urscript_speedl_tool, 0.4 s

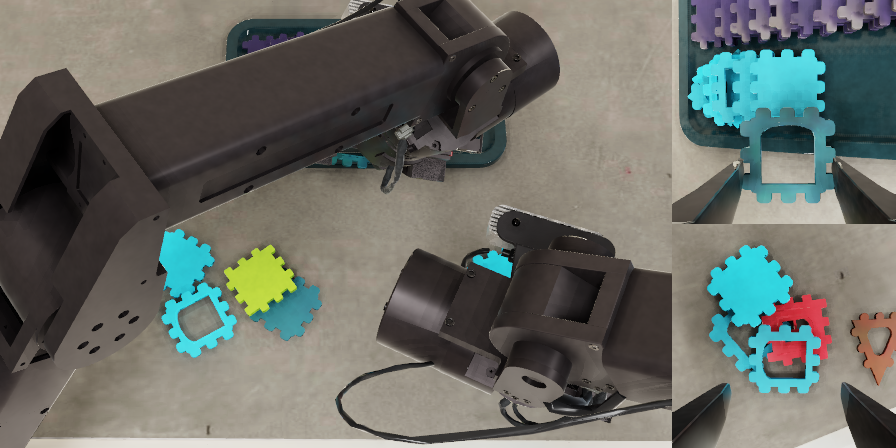R 146 640 154, 18 95 26, 93 -9 -35, 65. L 14 645 335, -30 89 33, 95 32 0, 51. Camera 701, 0 93 37, 100 0 0

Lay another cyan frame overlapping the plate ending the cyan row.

speedl(in_tool([0.000, 0.000, 0.000, 0.00, 0.00, 0.00]), a=5) # right
rq_move(65) # right
speedl(in_tool([0.018, 0.018, 0.005, 0.00, 0.01, 0.01]), a=5) # left
rq_move(139) # left
